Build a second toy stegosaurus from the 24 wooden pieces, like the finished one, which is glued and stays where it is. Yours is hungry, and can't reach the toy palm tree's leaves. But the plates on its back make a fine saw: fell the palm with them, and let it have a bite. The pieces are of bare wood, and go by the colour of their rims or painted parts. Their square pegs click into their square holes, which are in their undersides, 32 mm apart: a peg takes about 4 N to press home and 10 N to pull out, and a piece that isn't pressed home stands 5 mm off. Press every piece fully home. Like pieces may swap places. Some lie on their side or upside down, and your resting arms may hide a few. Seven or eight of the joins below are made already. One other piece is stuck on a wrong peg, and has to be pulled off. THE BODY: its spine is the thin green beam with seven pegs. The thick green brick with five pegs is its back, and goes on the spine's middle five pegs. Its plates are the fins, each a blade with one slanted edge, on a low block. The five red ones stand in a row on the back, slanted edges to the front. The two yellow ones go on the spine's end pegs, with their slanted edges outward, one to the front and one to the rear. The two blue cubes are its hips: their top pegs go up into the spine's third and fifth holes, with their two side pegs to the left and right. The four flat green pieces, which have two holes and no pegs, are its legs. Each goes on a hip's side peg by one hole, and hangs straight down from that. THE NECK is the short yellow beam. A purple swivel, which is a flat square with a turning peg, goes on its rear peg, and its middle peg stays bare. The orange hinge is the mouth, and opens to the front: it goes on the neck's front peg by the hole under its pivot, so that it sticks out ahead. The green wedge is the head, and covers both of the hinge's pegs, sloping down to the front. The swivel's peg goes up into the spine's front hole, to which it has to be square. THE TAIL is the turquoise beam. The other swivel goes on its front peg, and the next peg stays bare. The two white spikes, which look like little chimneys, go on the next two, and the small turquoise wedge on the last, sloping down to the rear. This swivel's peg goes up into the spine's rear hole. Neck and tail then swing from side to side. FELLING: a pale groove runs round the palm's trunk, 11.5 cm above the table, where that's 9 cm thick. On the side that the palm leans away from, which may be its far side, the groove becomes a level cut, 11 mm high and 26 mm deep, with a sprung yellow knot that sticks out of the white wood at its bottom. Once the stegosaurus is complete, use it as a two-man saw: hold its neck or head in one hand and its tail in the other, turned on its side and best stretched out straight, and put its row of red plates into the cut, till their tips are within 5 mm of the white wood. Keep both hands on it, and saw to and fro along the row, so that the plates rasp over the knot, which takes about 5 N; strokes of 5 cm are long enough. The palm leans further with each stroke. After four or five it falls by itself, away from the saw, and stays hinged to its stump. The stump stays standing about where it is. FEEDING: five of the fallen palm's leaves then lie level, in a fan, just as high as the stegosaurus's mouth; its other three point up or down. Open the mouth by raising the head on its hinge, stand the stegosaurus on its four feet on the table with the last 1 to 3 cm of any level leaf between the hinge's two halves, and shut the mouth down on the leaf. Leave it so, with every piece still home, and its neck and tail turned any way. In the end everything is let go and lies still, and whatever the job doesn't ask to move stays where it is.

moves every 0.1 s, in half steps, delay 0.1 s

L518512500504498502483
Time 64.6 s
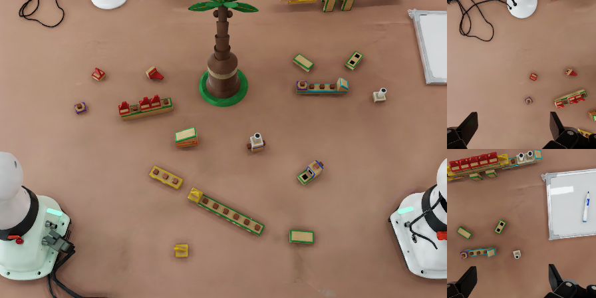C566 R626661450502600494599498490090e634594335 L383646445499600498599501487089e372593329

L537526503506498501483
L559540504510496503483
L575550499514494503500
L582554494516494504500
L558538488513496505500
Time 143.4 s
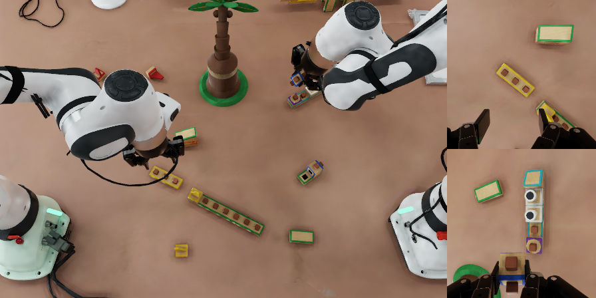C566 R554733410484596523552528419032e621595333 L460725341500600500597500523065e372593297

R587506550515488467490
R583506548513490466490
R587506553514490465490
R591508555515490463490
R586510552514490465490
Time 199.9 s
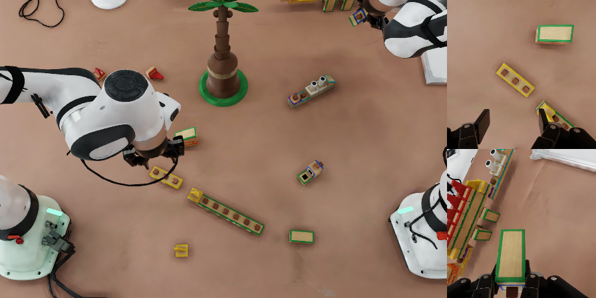C566 R600718456503589545545539420032e630595338 L460725341500600500597500523065e372593297

R489472499496514534490
R497482476495516536490
R502490470497514532490
R509500457497514532490
R510500464499514524490
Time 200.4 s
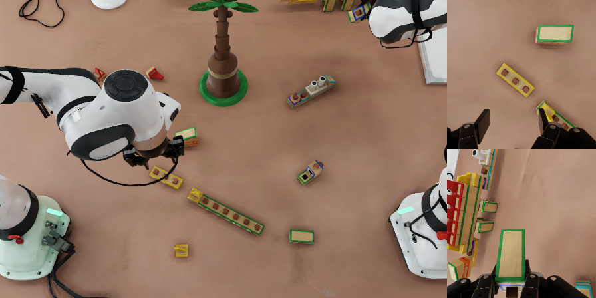C566 R598716453490591541531542415032e630594335 L460725341500600500597500523065e372593297

R512508461497516528490
R507506470499514524490
R505514460495516531490
R508522450492520537490
R510532442487522543490
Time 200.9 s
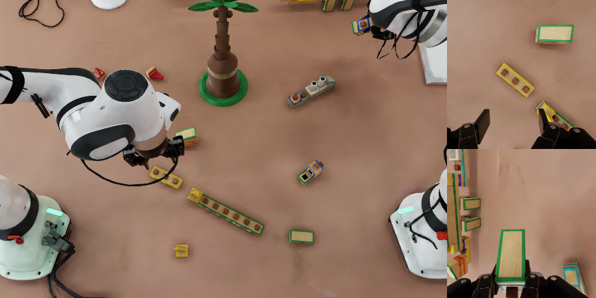C566 R601719443478590538516542410032e630593330 L460725341500600500597500523065e372593297

R512536439483522545490
R513540441482524547490
R513542446482524547490
R512550452480524546490
R513556459478524545490
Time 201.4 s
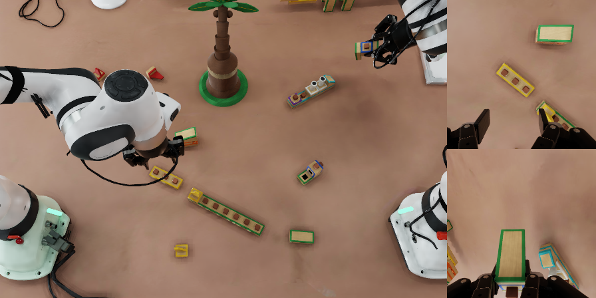C566 R602729429457585530493530405032e632593330 L460725341500600500597500523065e372593297

R515568472477526544490
R519578485475524539490
R519570503482518526490
R518572514482516522490
R514568525485516519490
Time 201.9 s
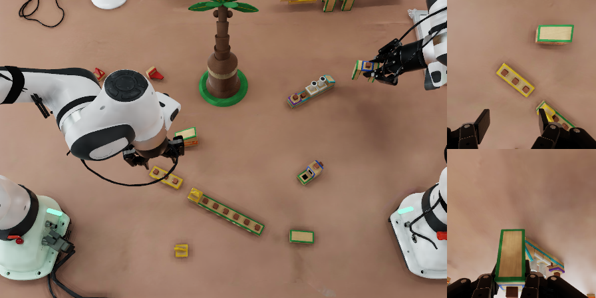C566 R603738419439575524477511403032e634594336 L460725341500600500597500523065e372593297

R510564532486514518490
R515558535491512513490
R516554538494510506490
R516548538498508504490
R517544536500506500490
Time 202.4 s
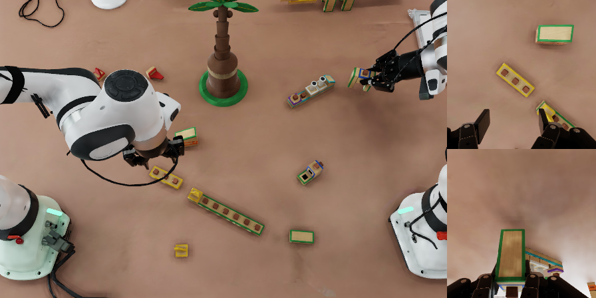C566 R603746418432571520472500404032e633598346 L460725341500600500597500523065e372593297

R515538535503506499490
R516538533503506499490
R516538533503506499490
R517536532503506499490
R516534533501506498490
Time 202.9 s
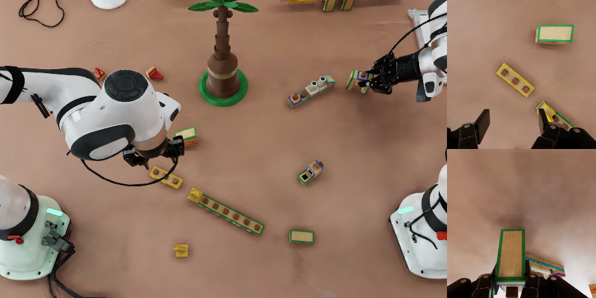C566 R603749418432570520472500404032e633600350 L460725341500600500597500523065e372593297

R517530532501506498490
R516526533501506498490
R515524531503506499490
R515522531503506499490
R515522531503506499490
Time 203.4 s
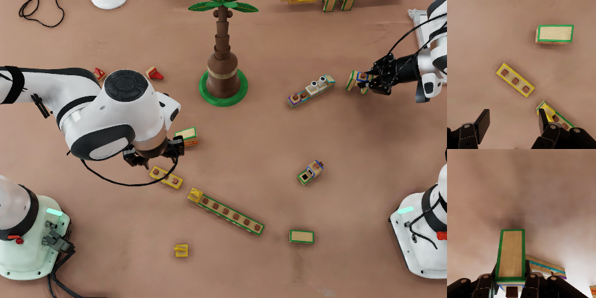C566 R603750419432570520471500404032e632601351 L460725341500600500597500523065e372593297

R516522526
R511520517
R507514508
R502506501
hold
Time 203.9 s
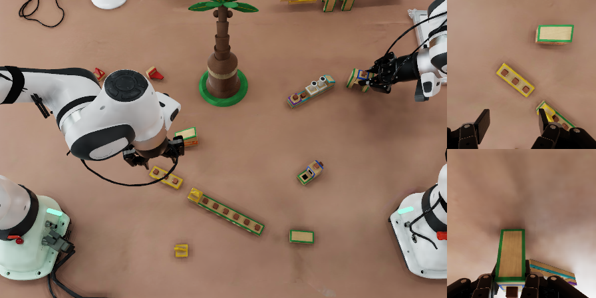C566 R605753423432570523469501405032e632603355 L460725341500600500597500523065e372593297

R499496497
R499496497
R499496497
R499496497
R499496497
R499496497
R499498497
R499498497
R499496497499500497514
R499498497499500497510
R499496497499500497510
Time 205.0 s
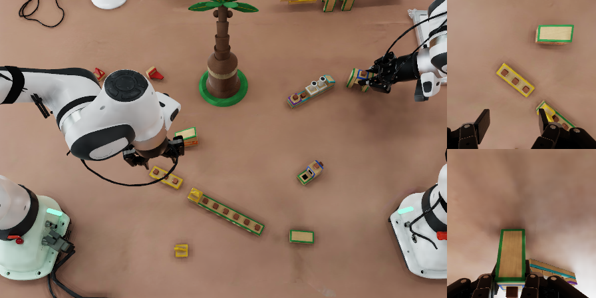C566 R605753423432570523469501405034e632603356 L460725341500600500597500523065e372593297

R499496497501500498506
R497494496
R496494498
R496494498
R497494496
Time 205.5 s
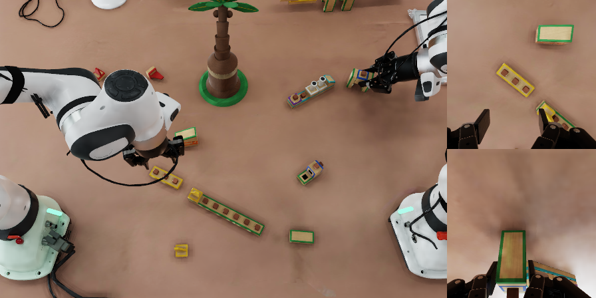C566 R605753423433571523469501405042e632603355 L460725341500600500597500523065e372593297

R497496496
R499498497
hold
hold
R511492497
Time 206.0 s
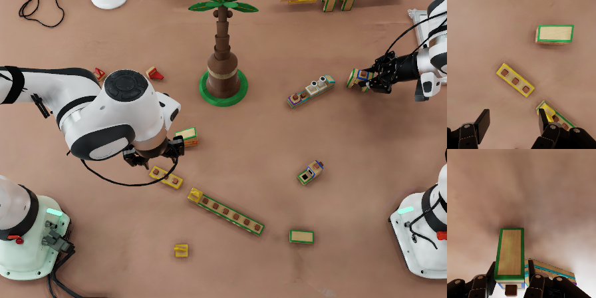C566 R605753422433571523469501405042e632602354 L460725341500600500597500523065e372593297

R519482494
R538462488
R555446482
R521432468504490493500
R481424458507480486500
R440438450510472481540
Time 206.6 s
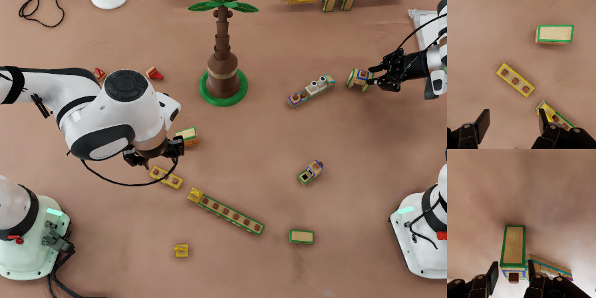C566 R609747421434572524471504404042e634599348 L460725341500600500597500523065e372593297

R416452444509468478540
R411468442508468477540
R416480440507468479526
R423488441507468479513
R426490443507470479500
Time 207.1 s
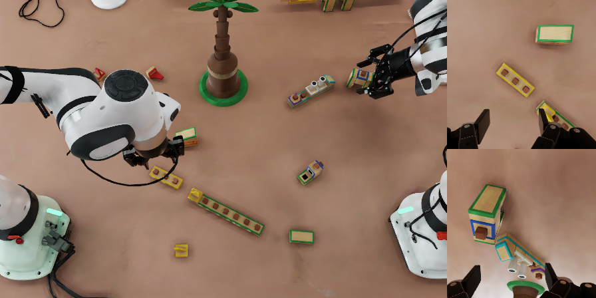C566 R594739411440578518490515402082e632594333 L460725341500600500597500523065e372593297

R429490442507470479500
R428488439508468481500
R428488439508468481500
R431488434507468483500
R432490432505468482500
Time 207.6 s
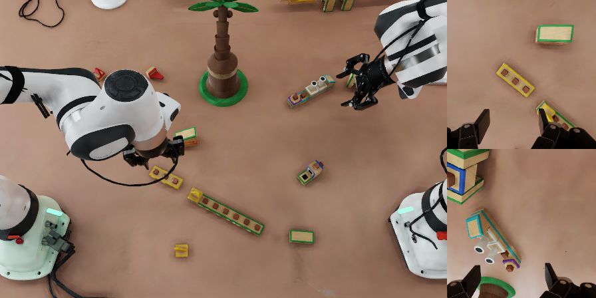C566 R580738400448584512511521403082e629592325 L460725341500600500597500523065e372593297

R434490429505466482500
R435492427505466482500
R436492423505466482500
R439494423504466484500
R444494418504466484500
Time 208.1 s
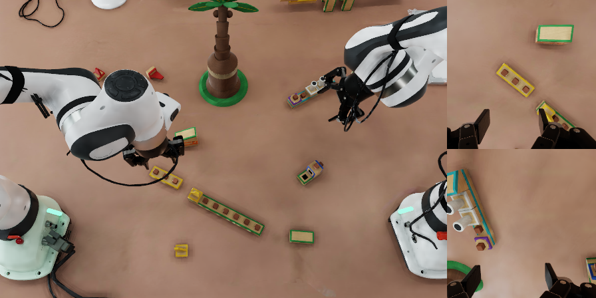C566 R567738385457590505536522409082e628592319 L460725341500600500597500523065e372593297

R446494417503466486500
R448496414503466486500
R452496411503464486500
R454498408503464486500
R456498407500464487500
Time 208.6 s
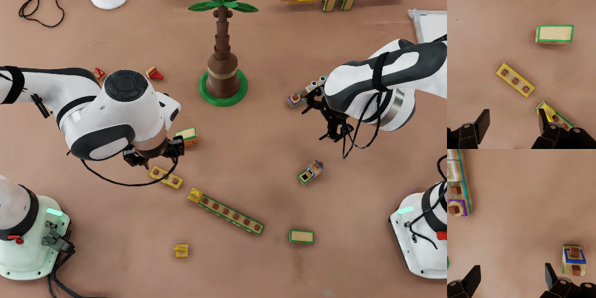C566 R558738371464593499554520418082e627592314 L460725341500600500597500523065e372593297

R462498405500464487500
R465500403500464487500
R469500400498464487500
R474502396495464488500
R477502393493464487500
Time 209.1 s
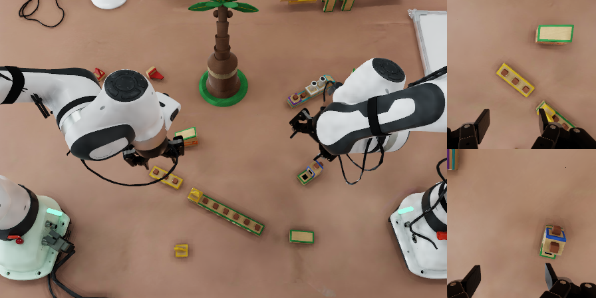C566 R552739355472596495572517433082e628592309 L460725341500600500597500523065e372593297

R480502392493462487500
R485504391493462487500
R490504391493462487500
R493506390493462487500
R499508391493462487500
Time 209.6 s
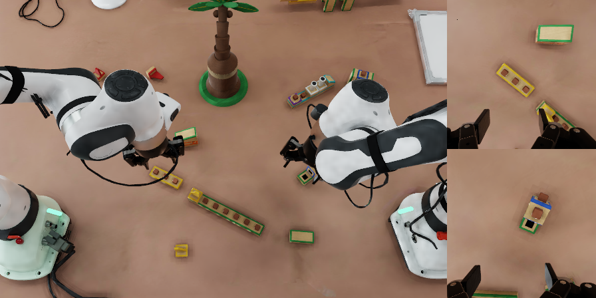C566 R548740337480597487586512451082e628592305 L460725341500600500597500523065e372593297

R503510391493462487500
R506512390493462487500
R511518397492464489500
R514522405490466488500
R514524417489470490500
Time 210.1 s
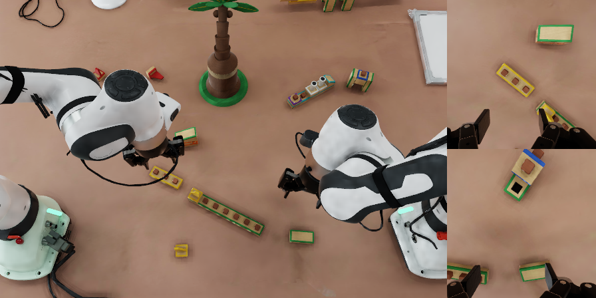C566 R549742319488598482595507471082e629592303 L460725341500600500597500523065e372593297

R511524429489472490500
R506524438489476492500
R502522449489482492500
R499524454489484492500
R496526460489486492500
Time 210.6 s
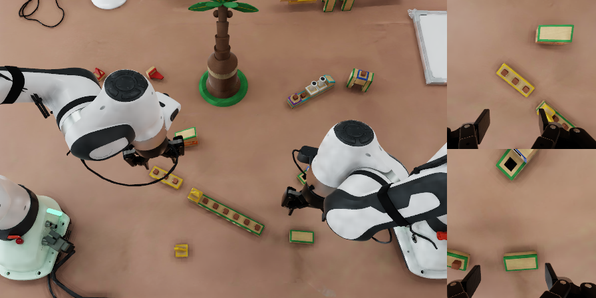C566 R552745311493598480598504483082e628592303 L460725341500600500597500523065e372593297

R495528461490486493500
R493528462489486494500
R488528462489486494500
R487528461489486494500
R484526462489488494500
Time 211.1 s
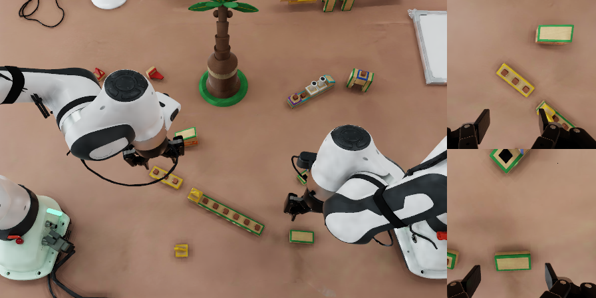C566 R554748309495598479599502488082e625592304 L460725341500600500597500523065e372593297

R484520467491490495500
R482516470490492497500
R482512475492494498500
R482510475492494498500
R482510475492494498500
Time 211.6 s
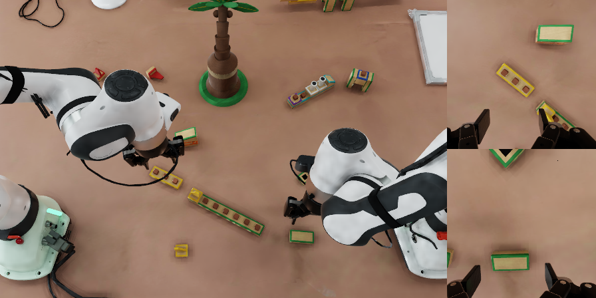C566 R554749307496597477600501490082e622593307 L460725341500600500597500523065e372593297

R485510476493496496500
R491510482493496496500
R498510490
R502506496
R503502504
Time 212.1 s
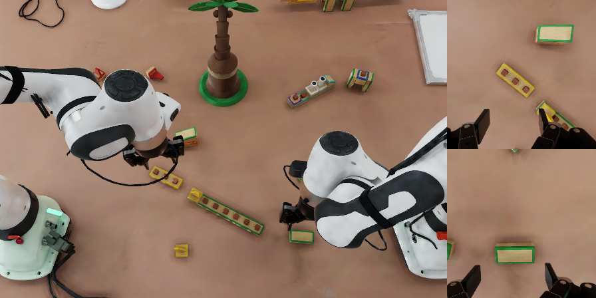C566 R552750303498596474600500493082e619593309 L460725341500600500597500523065e372593297

R502498510
R502496510
R502496510
R501496507
R502496505
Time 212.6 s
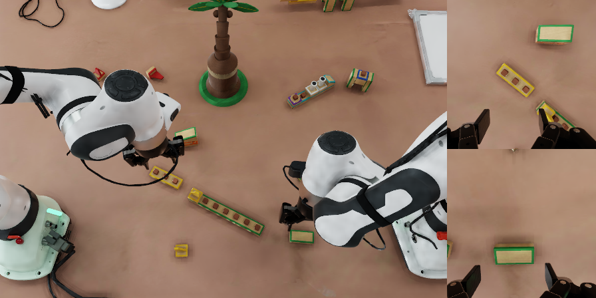C566 R552751304499596473600499493082e618593310 L460725341500600500597500523065e372593297

R503496504
R503496504
R501496503
R502496501
R501508498
R500518496502502501500
R500534491
R502546483
R506554476
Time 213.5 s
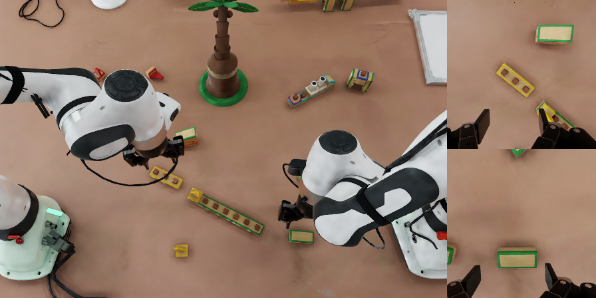C566 R551752305497597475600501492082e616594311 L460725341500600500597500523065e372593297

R506554472
R503548472
R499536472495502497500
R494530472
R492528473
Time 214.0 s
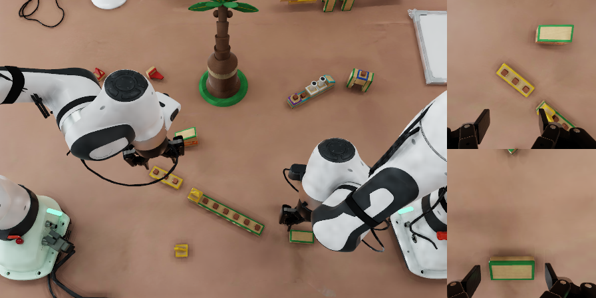C566 R552758305498597476600500493082e609596316 L460725341500600500597500523065e372593297

R493530474
R495528475
R498526474
R498524474
R497522476
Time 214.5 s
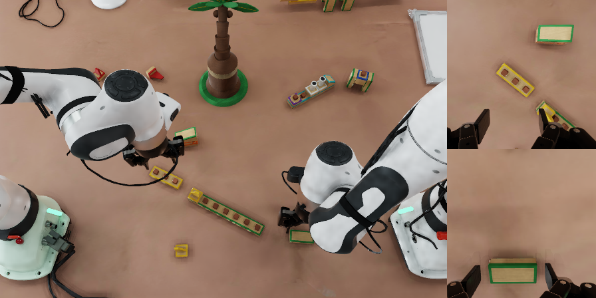C566 R552760304498597476600500493082e605597319 L460725341500600500597500523065e372593297

R498518478
R498516478
R498514478
R498514478
R500514479
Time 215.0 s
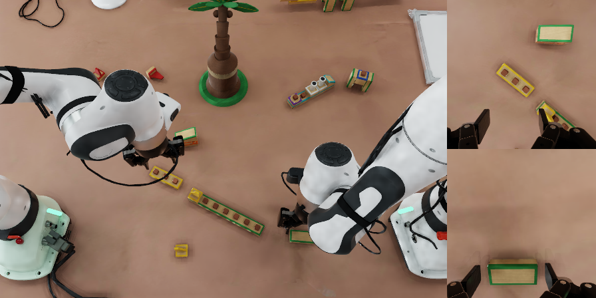C566 R552761303498597476600500493082e604598320 L460725341500600500597500523065e372593297

R499514481
R499510486
R499506493
hold
hold
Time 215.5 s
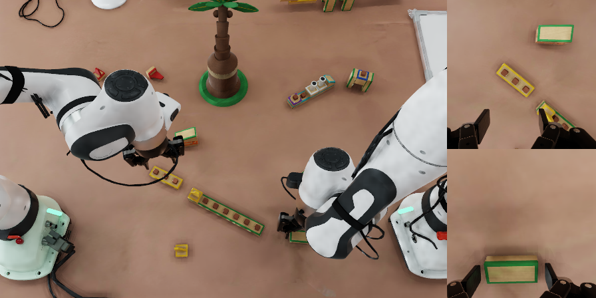C566 R552763300498597474600499492082e601599321 L460725341500600500597500523065e372593297

R500496504
R500496504
R500496504
R500496504
R500496504
R500496504
R500496504
R500496504
R500496504502500501460
R500496504502500501460
R501496503500500500460
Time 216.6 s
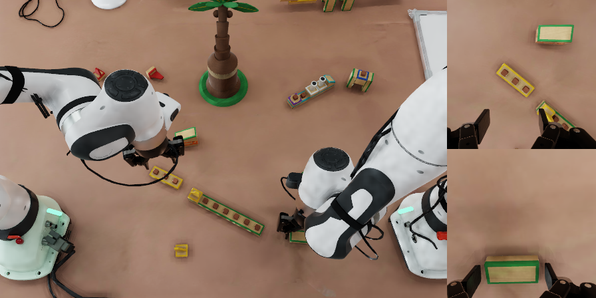C566 R551763301498597474600500492073e600599322 L460725341500600500597500523065e372593297

R503496504500500500460
R503496504500500500460
R504496502500500500460
R504498502500500500460
R504498500
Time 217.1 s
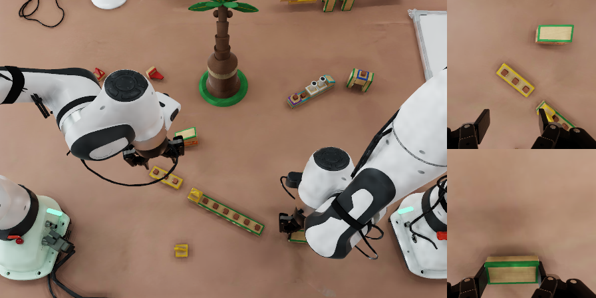C566 R551763301498597475600500492063e601599321 L460725341500600500597500523065e372593297

R507500499
R507500499
R506500497
R504500497
R502498496
hold
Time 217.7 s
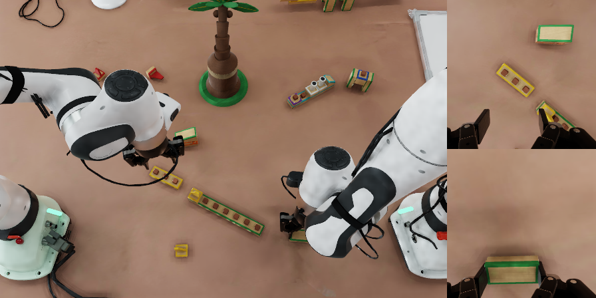C566 R552763301498597474600500492063e601599321 L460725341500600500597500523065e372593297

hold
hold
hold
hold
hold
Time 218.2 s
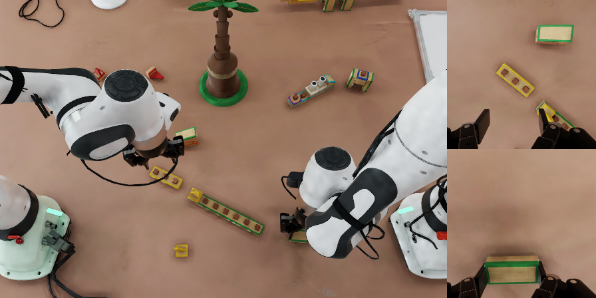C566 R552762301498597474600500492063e602599321 L460725341500600500597500523065e372593297

R500488500
R500476500
R500444504500492500490
R502414513503484499490
R509398548506470501490
R517392584511460501490
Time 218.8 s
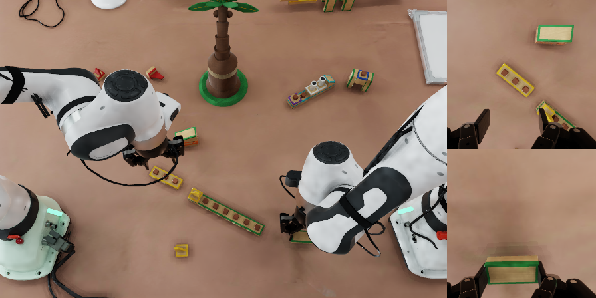C566 R551756300500596471600499497063e609596316 L460725341500600500597500523065e372593297

R524412608512458502490
R527434616510458503490
R524458605506462501490
R521476602503462499490
R517486600501462498490
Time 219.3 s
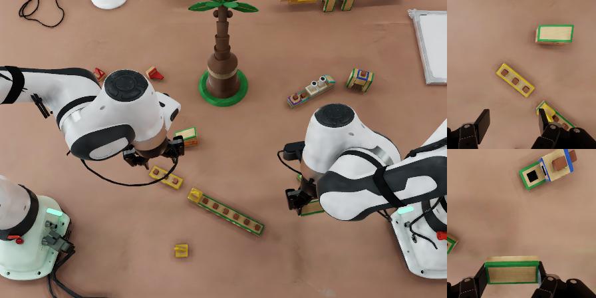C566 R556741317505597476598500522063e628592304 L460725341500600500597500523065e372593297

R510490596501464498490
R505494598498464499490
R501498593498464499490
R498502585496466498490
R493508569496472498490
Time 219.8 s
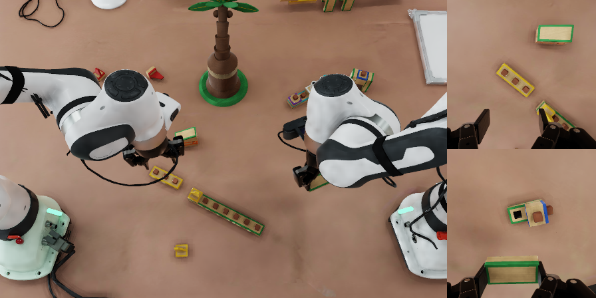C566 R561739333511597479590499543063e629592306 L460725341500600500597500523065e372593297

R489520555495478497490
R487530543495482497490
R486536535495484497490
R485538533494486499490
R480536533496488500490
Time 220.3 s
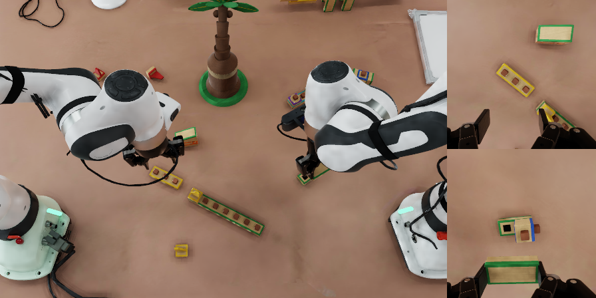C566 R563740341514597480585499553063e626592310 L460725341500600500597500523065e372593297

R480536534496488500490
R478532529497492501490
R478534525497494501490
R478538520
R478536520
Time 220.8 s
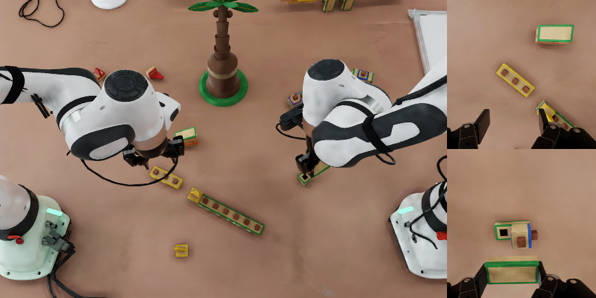C566 R564742343515597479583499556063e624592314 L460725341500600500597500523065e372593297

R479532518
R479528518
R479524518
R478524520
R478524520
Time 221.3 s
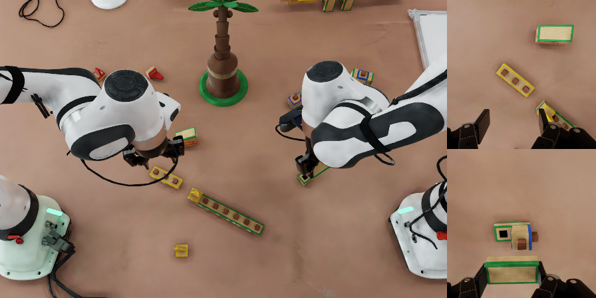C566 R563743344515597480582499557063e622592316 L460725341500600500597500523065e372593297

R482524513
R490524502
R497520492
R504516488
R505506491
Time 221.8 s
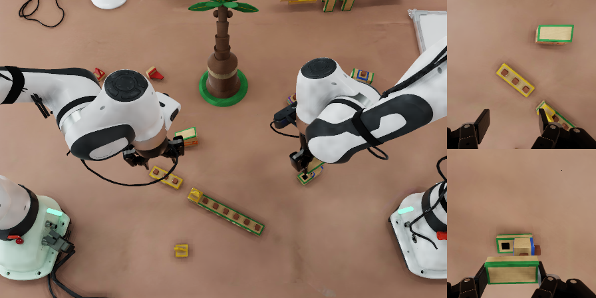C566 R560746346514597479582500557063e619593320 L460725341500600500597500523065e372593297

R505500496
R504494497
R503492499
R503492499
R503492499
R503492499
R503492499
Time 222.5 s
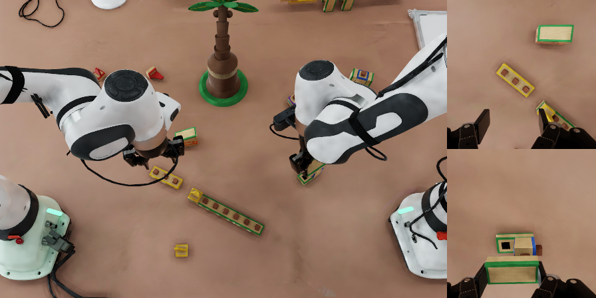C566 R561747345515596478582500557063e618594322 L460725341500600500597500523065e372593297

R503492499
R504494500
R504496500
R507498499
R508500497
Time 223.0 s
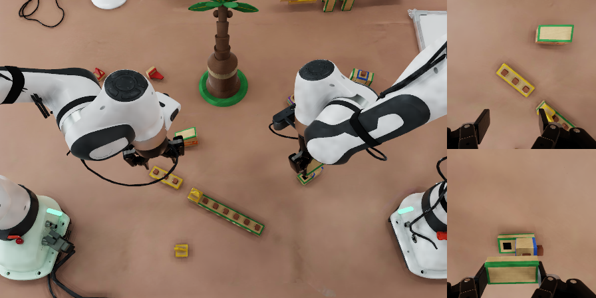C566 R560746346515597479582500557063e619593321 L460725341500600500597500523065e372593297

R508500497
R506500497
hold
hold
hold
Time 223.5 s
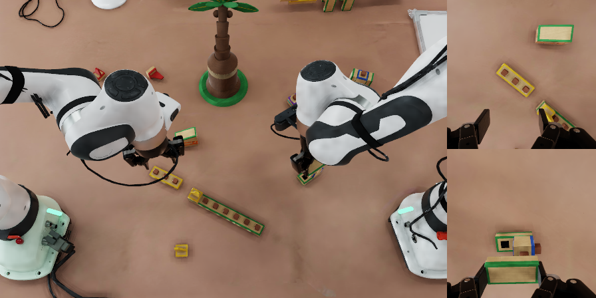C566 R561746345515597479582500557063e619593320 L460725341500600500597500523065e372593297

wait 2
R498502499
R498506499500498500490
R498508499
R498510499
R498512499
R498512499
R498512499
R497512501
R497512501
R496512500
R496510500
R494510499
R496510500
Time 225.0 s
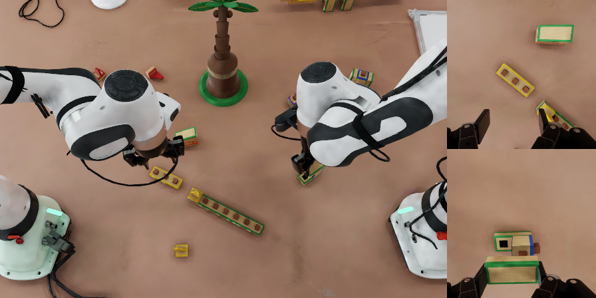C566 R562746345516597480581499558063e619593321 L460725341500600500597500523065e372593297

R496508500
R496506500
hold
R496498503
R496496503
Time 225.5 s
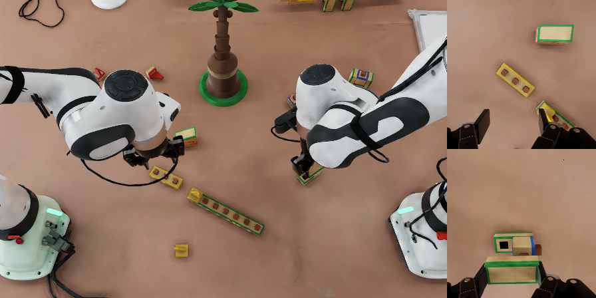C566 R562748345516597479581499558063e618594322 L460725341500600500597500523065e372593297

R496496503
R498496504
hold
hold
hold
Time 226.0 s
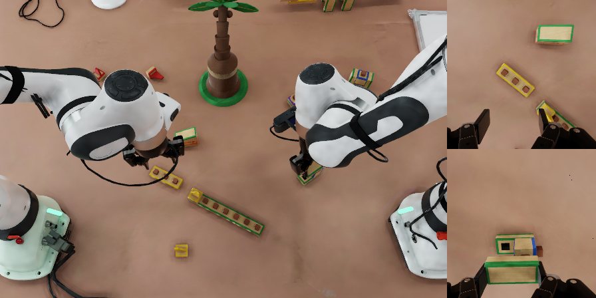C566 R561748345515597480581500558063e618594322 L460725341500600500597500523065e372593297

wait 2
R504500500
hold
R503502499
R502502501
R502504501
R502504501
R500506500
R501508498
R501510498
R500510500
R497512501
R497512501
